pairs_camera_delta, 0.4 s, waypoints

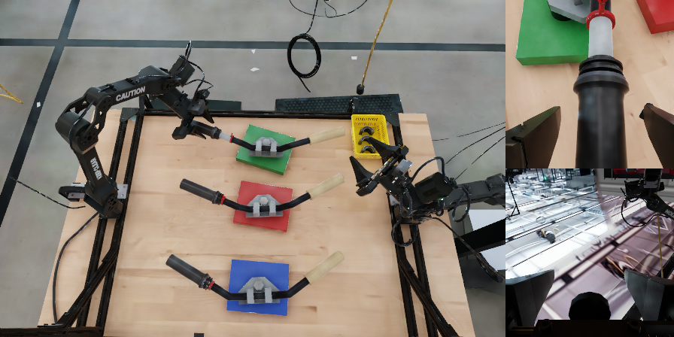R 291 -48 885, -68 -73 9, -71 61 -35, 80. L -146 -127 1071, 60 53 59, -37 85 -38, 57. Camera 1036, -1 -41 -91

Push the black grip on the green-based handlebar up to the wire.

R: rotation rx=+0.0 ry=+0.0 rz=+0.1 | L: position x=+0 y=+5 z=+11 rotation rx=+0.0 ry=+0.0 rz=+0.3 grip=-57
